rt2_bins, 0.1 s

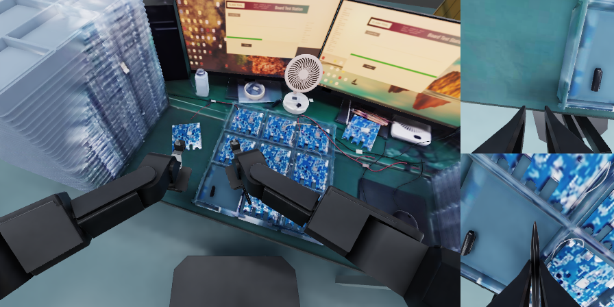R 480 -12 59, 13 5 -99, 32 -95 -1, 9. L 459 185 83, 15 -2 -99, -19 -98 -1, 21. Base. Camera 216 25 677, 51 0 -86, 1 -100 0

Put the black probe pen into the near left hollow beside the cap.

0 129 130 126 127 128 129 255 128 128 128 128 128 128 199 128 128 128
